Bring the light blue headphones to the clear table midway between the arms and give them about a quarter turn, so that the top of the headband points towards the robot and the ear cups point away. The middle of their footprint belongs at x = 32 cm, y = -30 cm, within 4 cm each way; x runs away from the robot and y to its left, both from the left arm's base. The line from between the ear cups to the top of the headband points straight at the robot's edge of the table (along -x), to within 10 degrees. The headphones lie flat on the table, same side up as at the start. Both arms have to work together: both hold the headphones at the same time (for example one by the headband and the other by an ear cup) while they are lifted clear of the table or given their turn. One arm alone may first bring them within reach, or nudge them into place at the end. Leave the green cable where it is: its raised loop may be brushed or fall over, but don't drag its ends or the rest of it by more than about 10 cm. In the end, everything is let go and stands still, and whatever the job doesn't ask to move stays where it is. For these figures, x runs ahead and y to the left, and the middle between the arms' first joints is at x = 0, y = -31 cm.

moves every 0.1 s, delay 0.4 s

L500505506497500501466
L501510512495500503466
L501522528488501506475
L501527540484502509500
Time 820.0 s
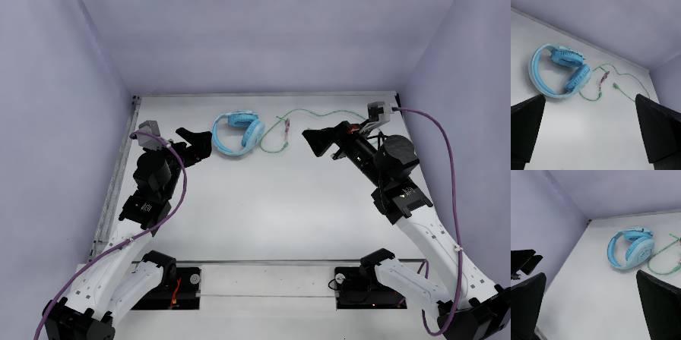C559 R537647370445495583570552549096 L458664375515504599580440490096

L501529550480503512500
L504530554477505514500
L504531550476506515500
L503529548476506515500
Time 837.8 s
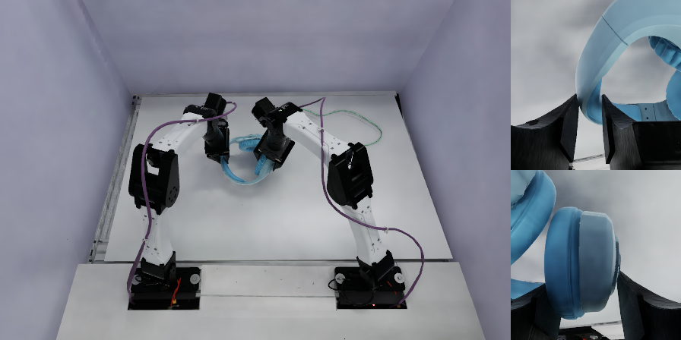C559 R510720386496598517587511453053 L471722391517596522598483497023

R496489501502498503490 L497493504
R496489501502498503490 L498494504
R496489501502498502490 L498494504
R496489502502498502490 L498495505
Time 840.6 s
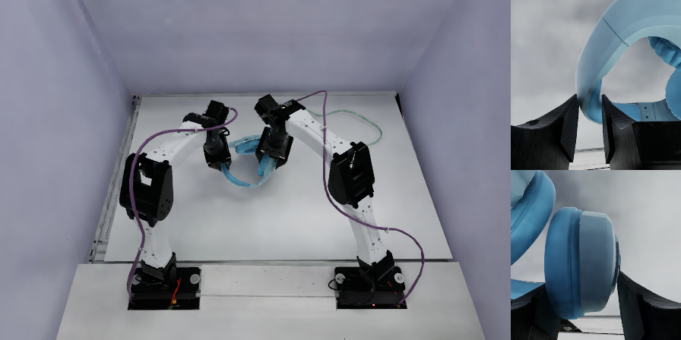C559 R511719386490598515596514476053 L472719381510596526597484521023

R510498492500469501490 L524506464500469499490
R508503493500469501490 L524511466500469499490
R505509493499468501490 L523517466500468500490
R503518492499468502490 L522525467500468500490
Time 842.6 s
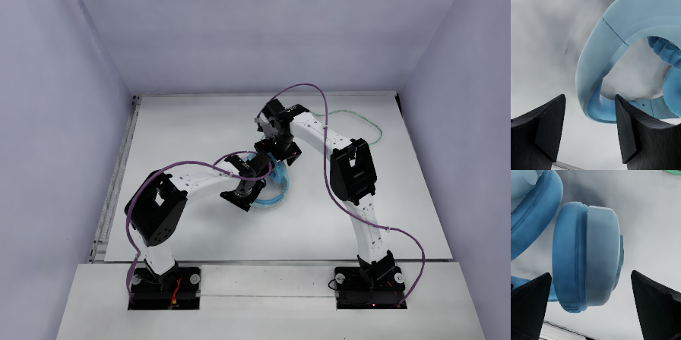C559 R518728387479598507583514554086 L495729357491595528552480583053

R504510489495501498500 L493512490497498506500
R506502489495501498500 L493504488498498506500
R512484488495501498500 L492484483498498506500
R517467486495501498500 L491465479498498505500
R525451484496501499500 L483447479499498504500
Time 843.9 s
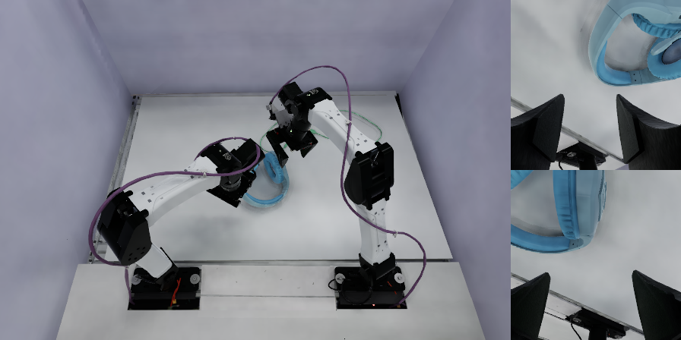C559 R529706383478597507582514555087 L486705351492595531550477583055

R510508486494502499500 L484510491496500506500
R508505488495502499500 L488509491496500505500
R506502489496502500500 L491510491496500505500
R505502490497502500500 L491511491496500505500
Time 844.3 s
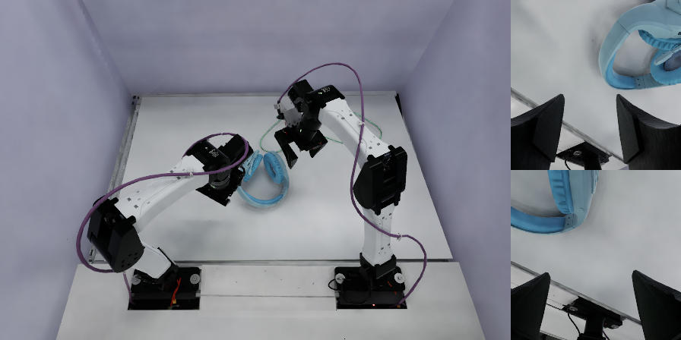C559 R534703379479598506582514556087 L480703350490595529551479584055

R504502490496502500500 L492511492496500504500
R505503490496502499500 L492511492497500504500
R504503490496502499500 L492511492497500504500
R505503490496502499500 L492511492497500504500
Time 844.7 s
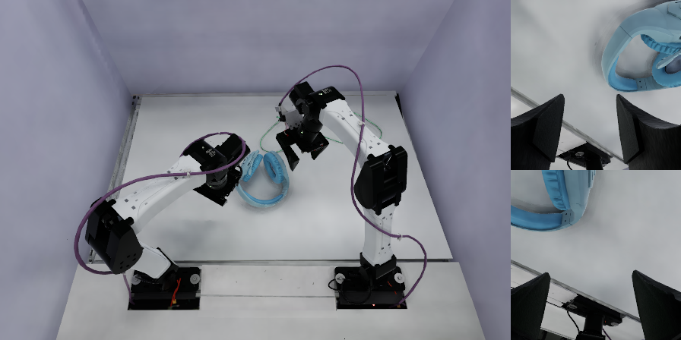C559 R535704378480598504582515555087 L479703350489595529551480583055

R505503491496502499500 L493510493497500504500
R504503490496502499500 L493510493497499504500
R504503491496502499500 L493510493497499504500
R504503491496502499500 L493510493497499504500
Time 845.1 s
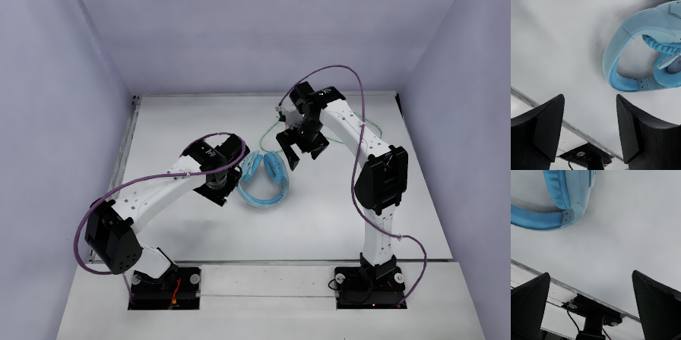C559 R535703378480598504582515555087 L478703350489595529552480583055

R504503491496502499500 L493510493497499504500
R504503491497502499500 L493510493497499504500
R504503491497502499500 L493510493497499504500
R504503491497502500500 L494509494497499504500
R504503492497502500500 L495507495498499503500
R503503493497502500500 L497504498
R503502494497502500500 L498503498
R503502494497502500500 L499502499
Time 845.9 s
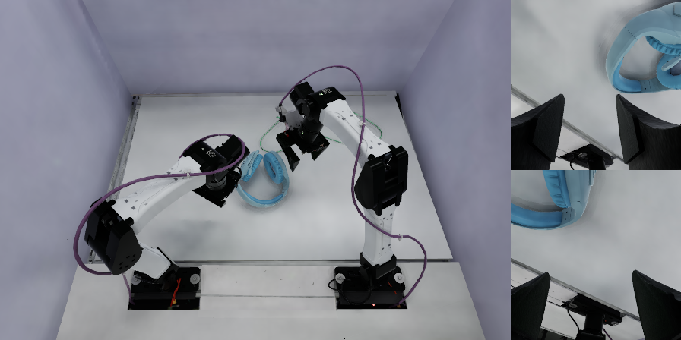C559 R535703378480598503582515555087 L477704349488595528552482583055

R503502494498502500500 L499502499
R503502494498502500500 L499502500
R503503494497502500500 L499502500
R503503494498502500500 L499502500
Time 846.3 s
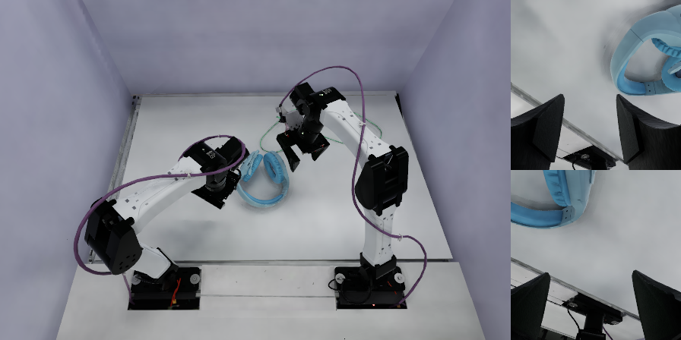C559 R536704377480598503582515555087 L477705348487595527552484584055

R503503494498502500500 L499502500
R503503494498502499500 L499502500
R503502495 L499502500
R503502495 L499502500
R503502495
R503502495
R503502495
R503502495
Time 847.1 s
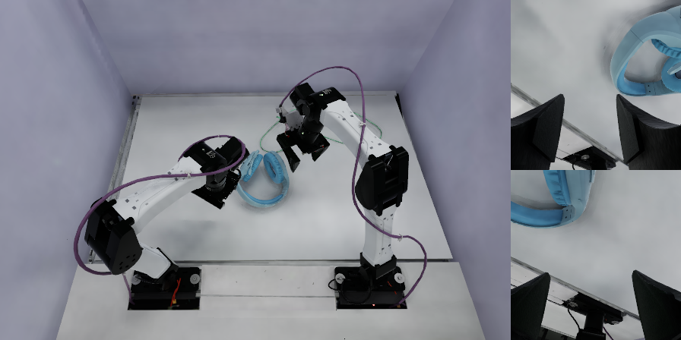C559 R536704377480598503582515555087 L477705349487595527552484584055

R502502495
R502501497
hold
hold
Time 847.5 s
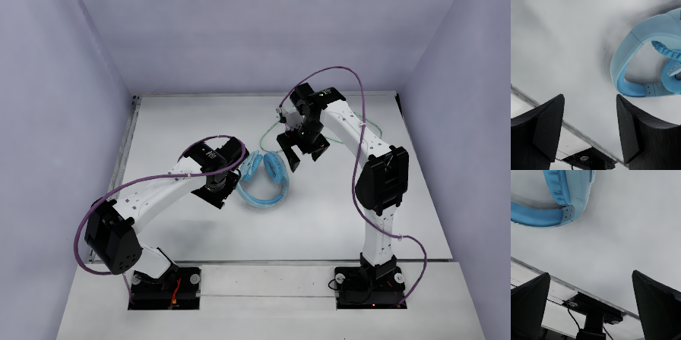C559 R536704377480598503582515555087 L476705349486595527552484584055

hold
hold
hold
hold
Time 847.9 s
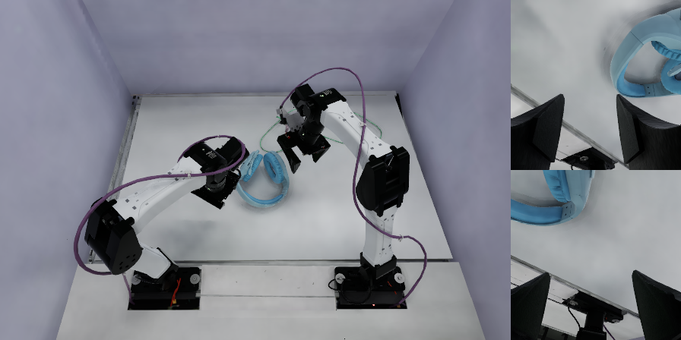C559 R536704376480598502582515555087 L476705349486595527552484584055

hold
hold
hold
hold
hold
